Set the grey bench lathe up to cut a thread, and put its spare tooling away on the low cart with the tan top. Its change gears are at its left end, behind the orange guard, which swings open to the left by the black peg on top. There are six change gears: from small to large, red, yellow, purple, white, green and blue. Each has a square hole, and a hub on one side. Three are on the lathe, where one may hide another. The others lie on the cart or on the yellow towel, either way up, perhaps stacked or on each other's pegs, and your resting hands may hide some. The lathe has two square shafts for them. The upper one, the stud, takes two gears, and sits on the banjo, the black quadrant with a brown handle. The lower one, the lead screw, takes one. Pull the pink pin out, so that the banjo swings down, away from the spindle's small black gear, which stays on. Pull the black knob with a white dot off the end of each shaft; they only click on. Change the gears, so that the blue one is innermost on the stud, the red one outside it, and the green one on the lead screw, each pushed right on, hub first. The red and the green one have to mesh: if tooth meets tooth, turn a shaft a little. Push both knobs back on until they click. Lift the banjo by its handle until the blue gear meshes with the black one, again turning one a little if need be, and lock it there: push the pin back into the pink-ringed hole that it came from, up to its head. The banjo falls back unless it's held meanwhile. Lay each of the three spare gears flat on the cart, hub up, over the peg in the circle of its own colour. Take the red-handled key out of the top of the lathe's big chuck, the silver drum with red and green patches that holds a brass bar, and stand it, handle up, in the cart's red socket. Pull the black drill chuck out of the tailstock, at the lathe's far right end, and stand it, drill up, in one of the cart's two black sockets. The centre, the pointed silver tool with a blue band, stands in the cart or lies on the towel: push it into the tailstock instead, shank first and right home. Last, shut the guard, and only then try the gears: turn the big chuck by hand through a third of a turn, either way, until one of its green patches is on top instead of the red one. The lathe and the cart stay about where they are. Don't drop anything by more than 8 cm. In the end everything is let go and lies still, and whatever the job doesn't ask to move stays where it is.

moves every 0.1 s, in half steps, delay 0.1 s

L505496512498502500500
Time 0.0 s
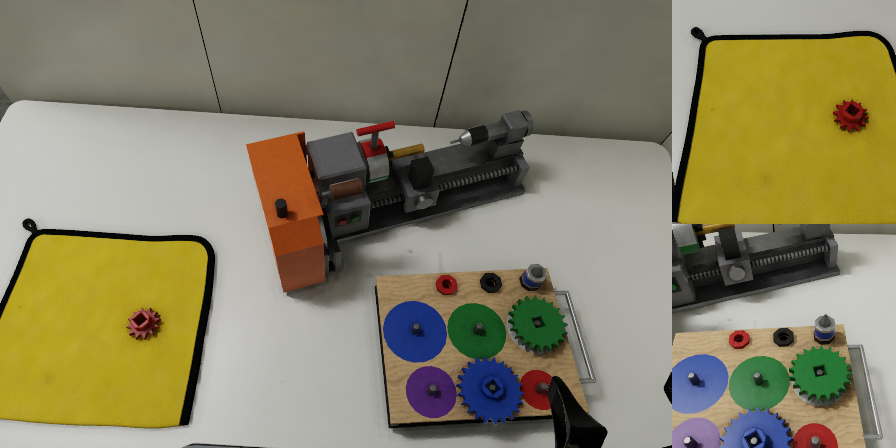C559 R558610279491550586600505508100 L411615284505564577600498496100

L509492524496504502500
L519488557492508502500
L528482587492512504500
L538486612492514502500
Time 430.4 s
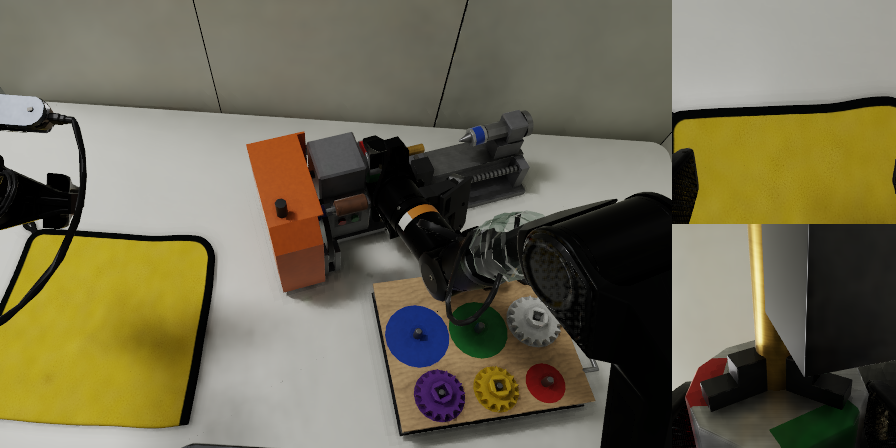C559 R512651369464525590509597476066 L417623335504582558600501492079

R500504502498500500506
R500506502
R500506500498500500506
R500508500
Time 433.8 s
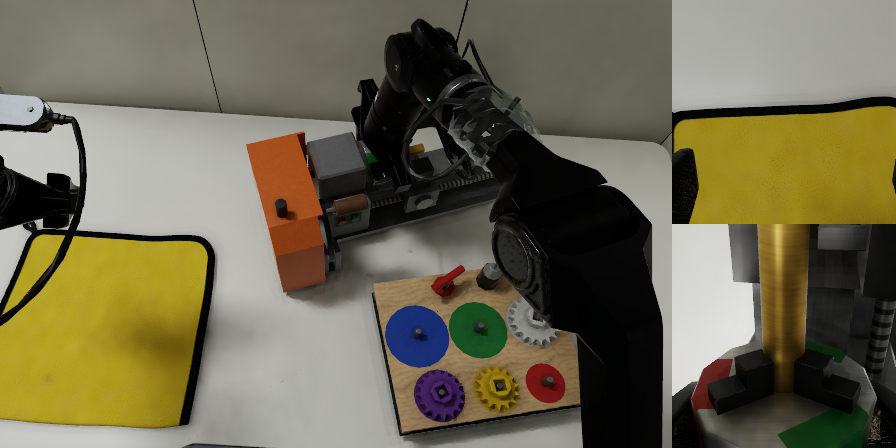C559 R513652367484597517531521407062 L417623335504582558600501492079

R498498500500500500518
R500498502500498500510
R506498504
R508496504
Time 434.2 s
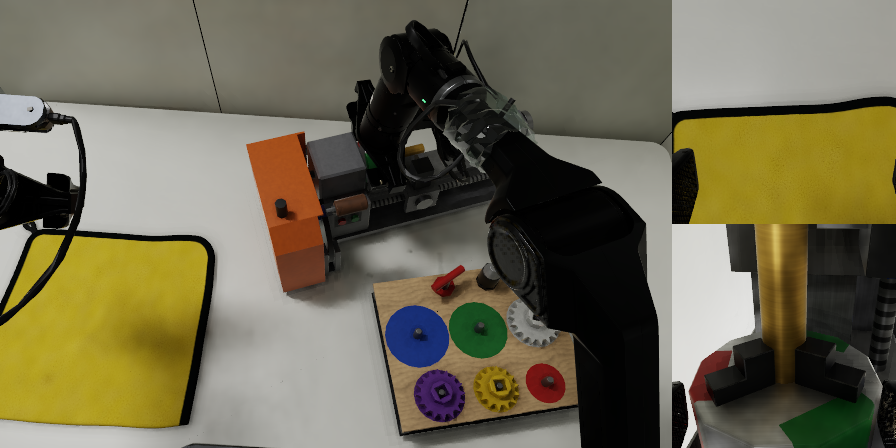C559 R511652367484597517529521407079 L417623335504582558600501492079

R508496502
R508486502506498500500
R510478500508498502500
R514460493522498505500
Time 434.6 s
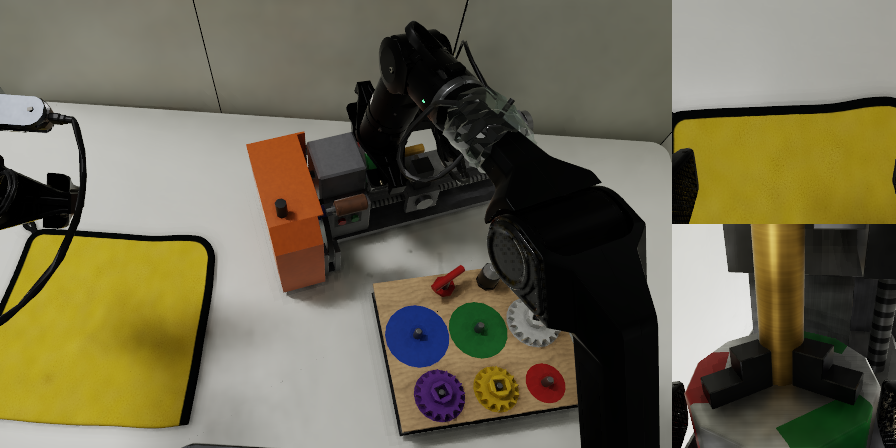C559 R512653367484597517529521406079 L417623335504582558600501492079

R516438493536496508500
R514446491559496515500
R513462489575496518500
R512482493581496520500
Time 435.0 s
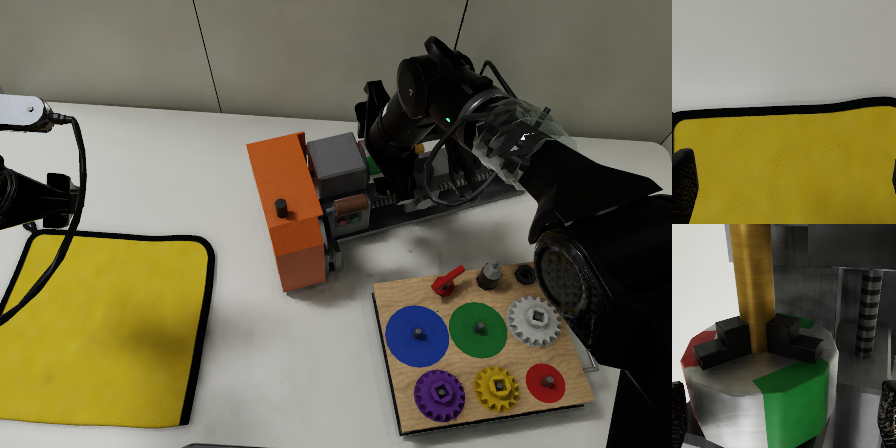C559 R513648363479591535526539412079 L417623335504582558600501492079

R510488498583498520500
R506492506569498517500
R505494512557498511500
R499496520534496508500
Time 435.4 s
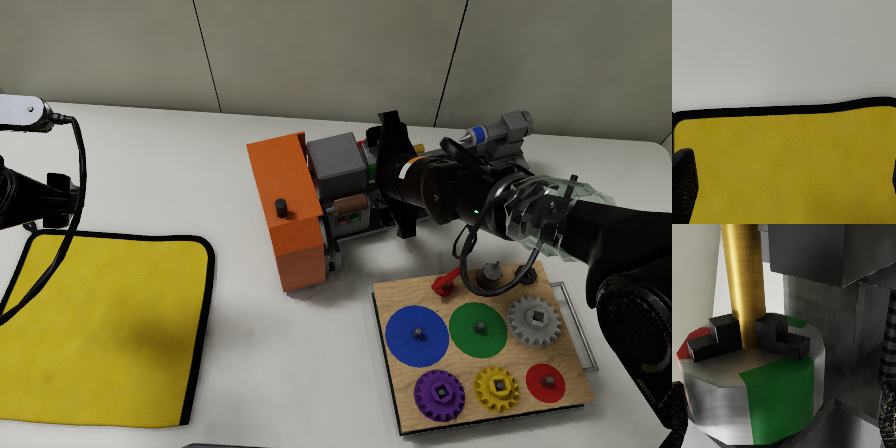C559 R514649362471569567519572434079 L417623335504582558600501492079

R497500528520496501500
R500510532510498498495
R500512534508498496495
R501508530508498496500
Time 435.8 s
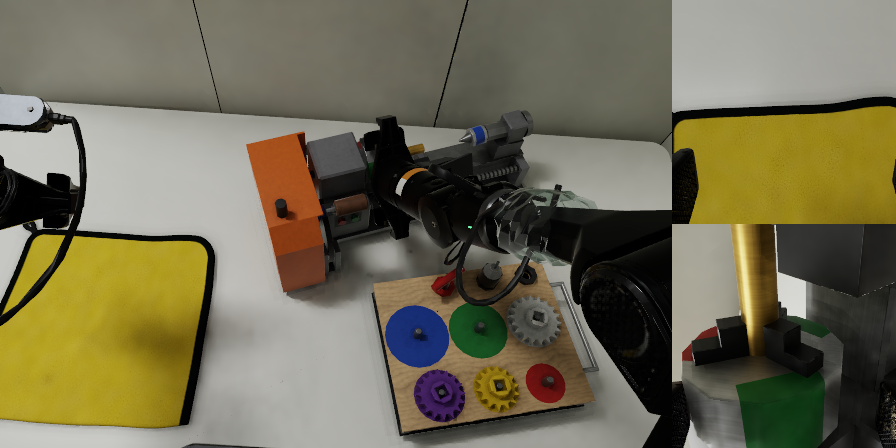C559 R512651365468561573517579441076 L417623335504582558600501492079

R505508522506498496500
R505506514504498496495
R504502508504498498495
R504500506504498498492
